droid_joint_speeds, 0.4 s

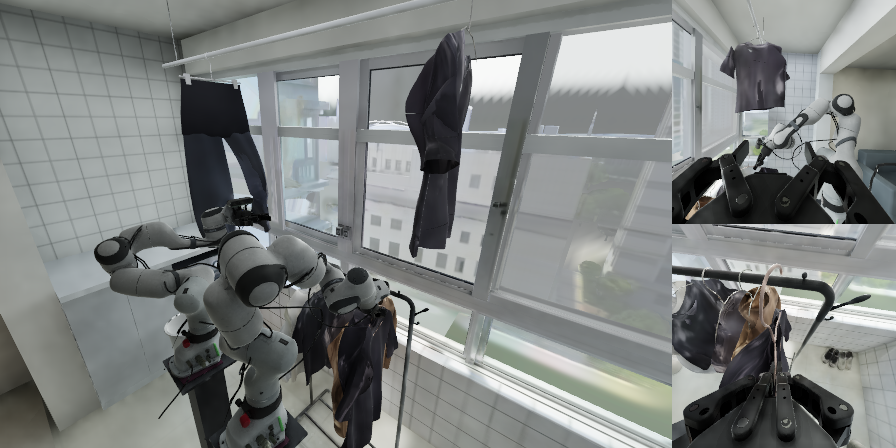R joints 22 -22 -38 -159 14 169 -46, 485 -322 1327, 52 13 -84, 25 -97 1, 6. L joints -39 -78 55 -152 -44 109 86, 290 157 1683, 4 -99 14, -100 -3 2, 88. Camera -332 -856 2101, 69 63 -35, 68 -73 1

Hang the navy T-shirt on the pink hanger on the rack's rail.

[0.26, 0.08, -0.20, 0.03, 0.17, 0.12, -0.12, 1.00, 0.00, 0.00, 0.00, 0.00, 0.00, 0.00, 0.00, 0.00]
